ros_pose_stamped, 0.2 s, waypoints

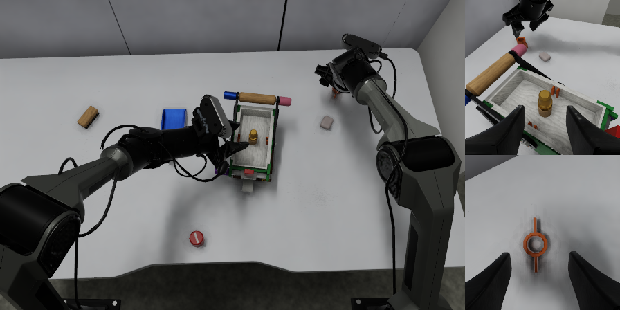R 548 -273 61, 47 -21 -86, -44 -90 -2, 56. L 367 -7 134, 33 -79 -51, -93 -38 0, 43. Camera 9 2 853, 40 0 -92, -1 -100 -1
right_pose: {position: {x: 0.5484, y: -0.2732, z: 0.0614}, orientation: {x: 0.939, y: -0.221, z: 0.260, w: 0.052}}
right_gripper: {position: 0.0555}
left_pose: {position: {x: 0.3670, y: -0.0067, z: 0.1338}, orientation: {x: 0.721, y: -0.486, z: 0.411, w: 0.274}}
left_gripper: {position: 0.0427}

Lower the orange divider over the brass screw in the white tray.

right_pose: {position: {x: 0.5472, y: -0.2673, z: 0.0585}, orientation: {x: 0.941, y: -0.218, z: 0.254, w: 0.054}}
right_gripper: {position: 0.0562}
left_pose: {position: {x: 0.3670, y: -0.0068, z: 0.1338}, orientation: {x: 0.721, y: -0.486, z: 0.411, w: 0.274}}
left_gripper: {position: 0.0429}
